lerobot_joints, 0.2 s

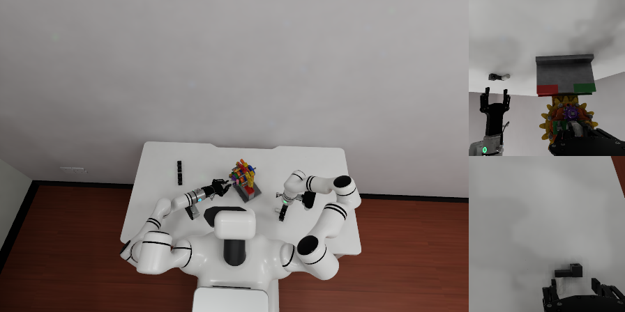R joints 61 75 12 83 89 -52 -18, 293 -218 63, -5 2 -100, -94 32 5, 60. L joints -6 -102 -65 -78 -117 37 96, 385 52 169, 53 -78 -33, 83 56 0, 18. Camera -157 -18 1373, 50 3 -87, 4 -100 -2
{"right_j1.pos": 61.2, "right_j2.pos": 74.8, "right_j3.pos": 12.3, "right_j4.pos": 82.9, "right_j5.pos": 89.1, "right_j6.pos": -51.5, "right_j7.pos": -17.6, "right_grip.pos": 96, "left_j1.pos": -5.6, "left_j2.pos": -102.0, "left_j3.pos": -65.5, "left_j4.pos": -78.3, "left_j5.pos": -116.7, "left_j6.pos": 37.0, "left_j7.pos": 95.9, "left_grip.pos": 29}

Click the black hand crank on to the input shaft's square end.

{"right_j1.pos": 61.0, "right_j2.pos": 74.8, "right_j3.pos": 12.3, "right_j4.pos": 82.7, "right_j5.pos": 89.0, "right_j6.pos": -51.4, "right_j7.pos": -18.0, "right_grip.pos": 96, "left_j1.pos": -5.6, "left_j2.pos": -102.0, "left_j3.pos": -65.5, "left_j4.pos": -78.3, "left_j5.pos": -116.7, "left_j6.pos": 37.0, "left_j7.pos": 95.9, "left_grip.pos": 0}
